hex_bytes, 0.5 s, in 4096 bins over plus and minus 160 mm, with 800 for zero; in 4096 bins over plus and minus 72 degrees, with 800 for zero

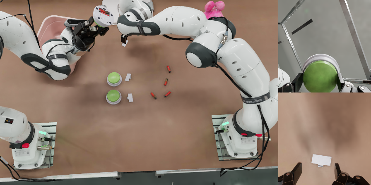R -90 1139 835, -10 99 3, -27 0 -96, 64. L -158 717 608, 62 -78 4, -70 -57 -42, 66. Camera 1195, -1 92 39, 100 1 0

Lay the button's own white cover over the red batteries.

7FB8018038008008003D07F77FF8038028007FCAC6
